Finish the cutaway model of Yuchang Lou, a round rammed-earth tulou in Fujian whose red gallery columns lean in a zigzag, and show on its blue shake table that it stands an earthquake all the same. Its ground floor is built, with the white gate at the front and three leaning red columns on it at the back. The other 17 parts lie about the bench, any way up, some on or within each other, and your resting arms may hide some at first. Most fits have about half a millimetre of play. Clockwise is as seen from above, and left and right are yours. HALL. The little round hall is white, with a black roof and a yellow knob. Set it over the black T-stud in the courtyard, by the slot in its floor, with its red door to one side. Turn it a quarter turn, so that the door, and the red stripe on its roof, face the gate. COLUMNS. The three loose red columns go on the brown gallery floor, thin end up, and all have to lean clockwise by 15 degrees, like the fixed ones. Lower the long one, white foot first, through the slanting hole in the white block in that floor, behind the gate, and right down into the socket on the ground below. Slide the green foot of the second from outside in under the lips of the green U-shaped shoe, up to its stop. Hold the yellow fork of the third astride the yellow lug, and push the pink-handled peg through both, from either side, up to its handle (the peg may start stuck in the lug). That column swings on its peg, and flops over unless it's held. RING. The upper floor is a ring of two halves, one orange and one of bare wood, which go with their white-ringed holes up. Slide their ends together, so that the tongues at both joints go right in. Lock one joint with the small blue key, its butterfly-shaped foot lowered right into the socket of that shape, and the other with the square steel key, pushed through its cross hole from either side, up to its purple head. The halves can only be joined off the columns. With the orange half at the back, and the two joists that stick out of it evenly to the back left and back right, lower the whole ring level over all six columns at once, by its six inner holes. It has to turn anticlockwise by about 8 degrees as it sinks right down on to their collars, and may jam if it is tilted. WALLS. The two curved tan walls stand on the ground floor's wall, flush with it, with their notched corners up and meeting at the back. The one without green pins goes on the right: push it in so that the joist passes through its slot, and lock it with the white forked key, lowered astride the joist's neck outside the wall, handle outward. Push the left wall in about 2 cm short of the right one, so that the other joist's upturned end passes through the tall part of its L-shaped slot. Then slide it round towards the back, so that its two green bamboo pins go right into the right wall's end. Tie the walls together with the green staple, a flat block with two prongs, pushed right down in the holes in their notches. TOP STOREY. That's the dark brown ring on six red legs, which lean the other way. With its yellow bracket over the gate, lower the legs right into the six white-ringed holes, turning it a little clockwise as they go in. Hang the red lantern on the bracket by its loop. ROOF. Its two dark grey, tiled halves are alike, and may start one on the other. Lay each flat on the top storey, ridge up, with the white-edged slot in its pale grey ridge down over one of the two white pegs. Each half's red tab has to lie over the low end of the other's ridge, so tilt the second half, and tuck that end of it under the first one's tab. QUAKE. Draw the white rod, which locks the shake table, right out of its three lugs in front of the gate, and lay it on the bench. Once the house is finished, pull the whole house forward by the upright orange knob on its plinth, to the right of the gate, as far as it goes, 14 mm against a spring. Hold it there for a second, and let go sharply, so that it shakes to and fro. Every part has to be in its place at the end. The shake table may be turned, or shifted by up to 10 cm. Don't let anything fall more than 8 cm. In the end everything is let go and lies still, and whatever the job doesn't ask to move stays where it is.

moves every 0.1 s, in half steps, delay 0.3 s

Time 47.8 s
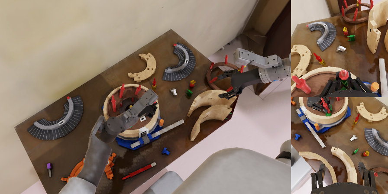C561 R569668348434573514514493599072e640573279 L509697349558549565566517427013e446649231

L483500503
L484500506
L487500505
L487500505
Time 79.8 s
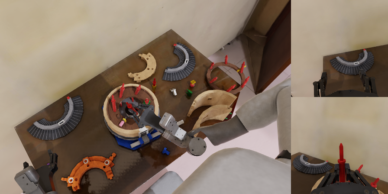C561 R487671330415486551553477582013e605635319 L410677288450526582586502552072e439640155

R503510499e509510486
hold
hold
hold
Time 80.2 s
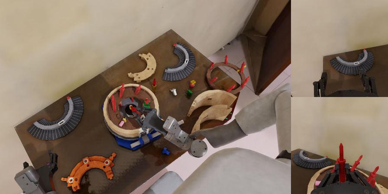C561 R489678330415486551553477582013e605638317 L410677288450526582586502552072e439640155

hold
R502502501
R502504501
R502506501
R502506501
R502508501
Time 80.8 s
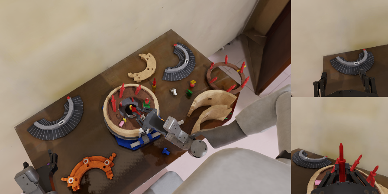C561 R489678330415486551553477582013e605639316 L410677288450526582586502552072e439640155

R502508501
R504508502e508508488
R504510502e509510486
R504510502
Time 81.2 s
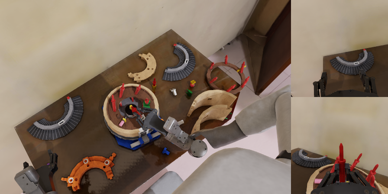C561 R489680331415486551553477581013e605639316 L410677288450526582586502552072e439640155

R502510501
R503510499
R504510500
R504508500
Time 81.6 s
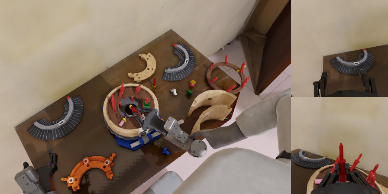C561 R489680331415485551553478582013e606640314 L410677288450526582586502552072e439640155

R504508500
R503508499
hold
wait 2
R502506501
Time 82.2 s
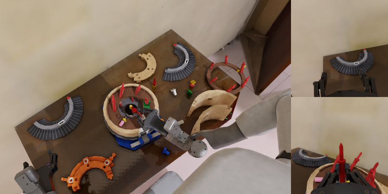C561 R490681331415486551553477581012e606641314 L410677288450526582586502552072e439640155

R504512502
R504516502
R504518502
R503518504
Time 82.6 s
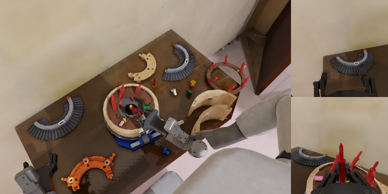C561 R490682331415486551553477582013e606641314 L410677288450526582586502552072e439640155

R503516504
R504516502e502512486
R504516502e503514484
R505516503
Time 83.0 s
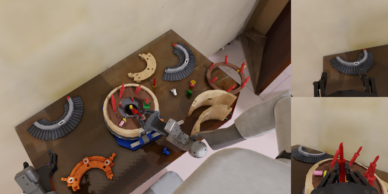C561 R491686331415487551553477582013e605642313 L410677288450526582586502552072e439640155

R505514504
R503516504
R503516504
R504514502
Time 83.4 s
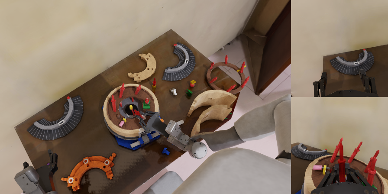C561 R492690332415487551553477582013e605645311 L410677288450526582586502552072e439640155

R504510502
R501506503
hold
hold
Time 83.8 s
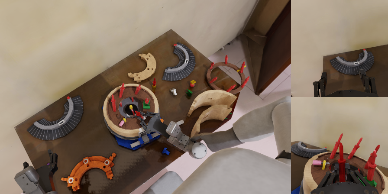C561 R493693332415486551553477582013e604646310 L410677288450526582586502552072e439640155

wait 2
R500502500500500500516
R500502500500500500516
R500500500501500498513
hold
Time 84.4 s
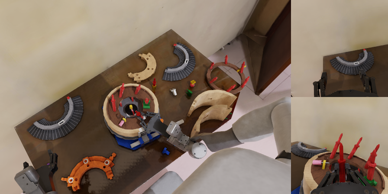C561 R493693332415486551553477582013e604646310 L410677288450526582586502552072e439640155

hold
hold
hold
R506500496
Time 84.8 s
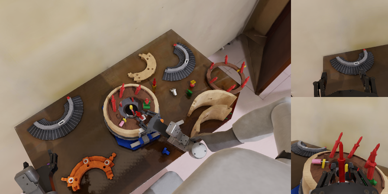C561 R493694332415487551553477581027e604646310 L410677288450526582586502552072e439640155

R515502492
R532506480
R544508473
R556506476489508495540
R562500481478516490540e559472479
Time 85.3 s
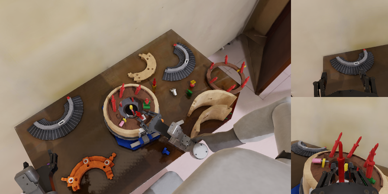C561 R495694331415486551553477581027e605646310 L410677288450526582586502552072e439640155

R561488498464526483530e565454485
R559482515455534478511
R549468537445540476500
R546466556438546472500
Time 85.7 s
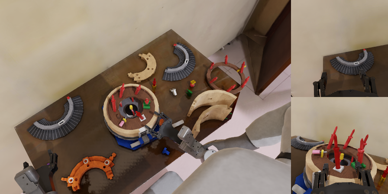C561 R506694328420497560559482579062e613641308 L410677288450526582586502552072e439640155

R530458581445544476500
R517462599450540478500e502458523
R507470628460534481500e490480520
R501476649468530484500
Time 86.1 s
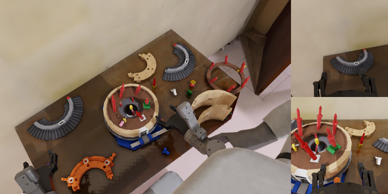C561 R519693337447542573580497560068e621628311 L410677288450526582586502552072e439640155

R493492661484520492500
R484504661497510501500
R487530651
R482542647
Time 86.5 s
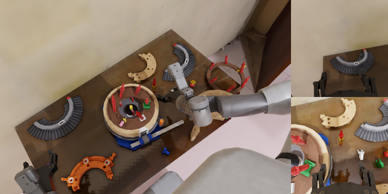C561 R521692361471570565591500541068e618624316 L410677288450526582586502552072e439640155

R479552636e429562508
R476560628e418562509
R477562607
R478554596
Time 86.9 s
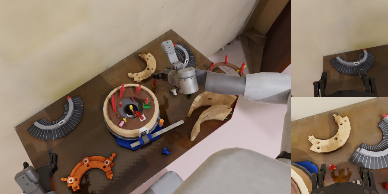C561 R517699391472570565592500539068e608631319 L410677288450526582586502552072e439640155

R481548577
R483542563
R487532545
R490524535
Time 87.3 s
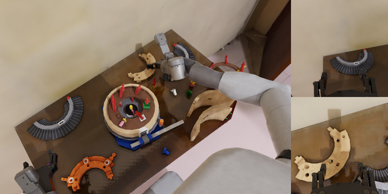C561 R512711412472570566592501538068e592639322 L410677288450526582586502552072e439640155

R497512521
R500502509
R501498503
hold
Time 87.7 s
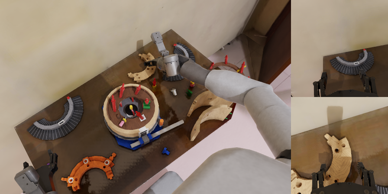C561 R509717420473570566592501538068e581641324 L410677288450526582586502552072e439640155

hold
R498508513
R494518522501498498500
R491526527
R491528529
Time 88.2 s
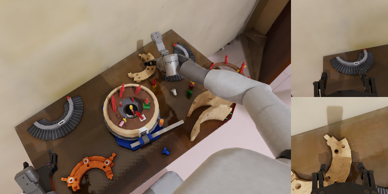C561 R509718421473570566593500538068e579641324 L410677288450526582586502552072e439640155

R493522523
R496516518
R498506513
R500502504
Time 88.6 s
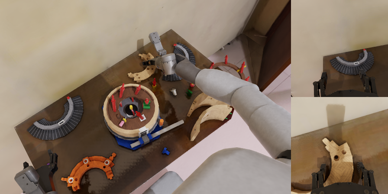C561 R507723425472570566592500539068e570640324 L410677288450526582586502552072e439640155

R499498502500500500466
R500500500498500499466
R500500500498500499477
R500500500500500500487
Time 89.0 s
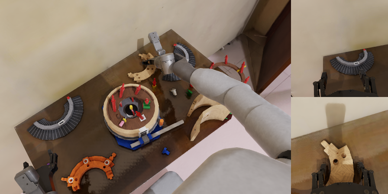C561 R507724427473570566592500539063e564640324 L410677288450526582586502552072e439640155

R500500500500500500487
R500500500500500500487
R500490500
R500478500
R500468500
R498466499
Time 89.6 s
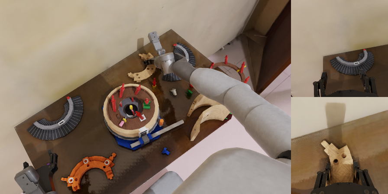C561 R507724427473571565592499539048e565640324 L410677288450526582586502552072e439640155

R498480499
R496494498
hold
hold
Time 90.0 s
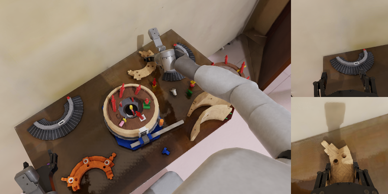C561 R507718428473571566592499539048e570639325 L410677288450526582586502552072e439640155

hold
R498482495 L515496492502510492463
R497462492499500502490 L530492483504520482463
R488438479497498507490 L544486473506532474475
R480424464492496512490 L557484470508542466493
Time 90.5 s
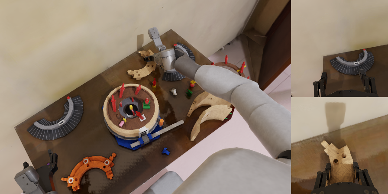C561 R507718427473571565592499539048e571638326 L410677288451526583586500551067e439638154

R472414449488494516490 L547486472507540468500
R467410440487492518490 L534492476506536474500
R462414431488492521490 L527498477505532476500
R462418426485492522490e542510482 L527498477506532474500
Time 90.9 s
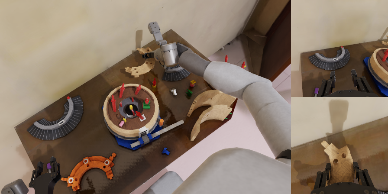C561 R504705421468572561592507539048e581637326 L421673284479528594593477527036e433621149

R461428419485492522490e534516481 L539492474509544462500
R459434416484492523490 L549490468510556452500
R458446408482490523490 L543482470513550455500
R456450408482492524490 L543480476513542460500
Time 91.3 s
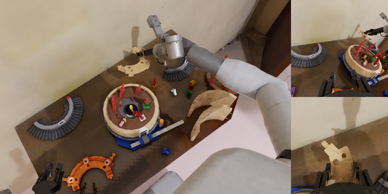C561 R496688407455573551587524542048e591636324 L430671280512523597589455499036e430611149

R455458405482492524490 L551484491508534469500
R453464404483492525490 L551484505508526475500
R454472402482492524490e511530472 L543488516505516485500
R454478398481490526490e507534468 L530496526503506495500
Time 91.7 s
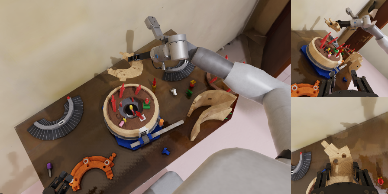C561 R487677387440570538579545542048e596638321 L442668273551506586564431466036e433624151

R451484394481490526490 L515496516
R451488394479492525490 L506496505
R449490393478492527490
R449494393479490525490
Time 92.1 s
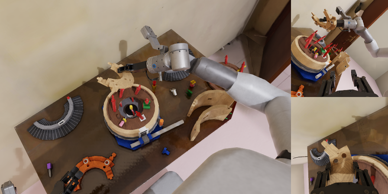C561 R477671367425562525566564540048e598643316 L449667276559498581554427459036e434632155

R452498392479490525490
R450498392478490527490
R452502392479490525490
R450502392479492525490e479546443
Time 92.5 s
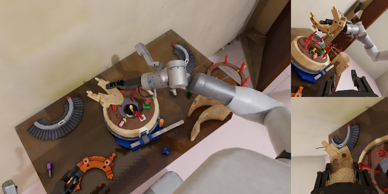C561 R467669346414549512550580533048e598650309 L449666277559498580554427458036e434632155

R450502392476492526490e477546438
R451502390475490528490
R455504400479490525490
R457506404478492523490
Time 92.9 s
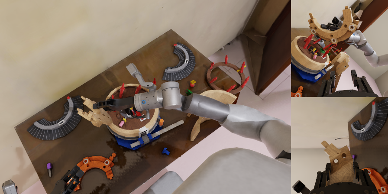C561 R457668325405532500531592523048e596658300 L449666277559498580554427458036e434632155

R463506420481494520490
R469506432485494517490
R475506450488494512490
R482504460489496510490
